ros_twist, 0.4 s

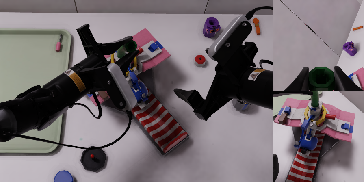R 294 -109 269, 51 57 -64, 79 -60 9, 98. L 359 23 257, 70 -70 -17, -59 -42 -68, 25. Camera -28 -8 864, 43 2 -90, 2 -100 -1

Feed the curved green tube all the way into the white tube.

right_twist: {linear: {x: 0.000, y: 0.000, z: 0.000}, angular: {x: 0.00, y: 0.00, z: 0.00}}
right_gripper: {position: 0.099}
left_twist: {linear: {x: 0.001, y: 0.000, z: -0.004}, angular: {x: -0.02, y: 0.02, z: 0.00}}
left_gripper: {position: 0.014}
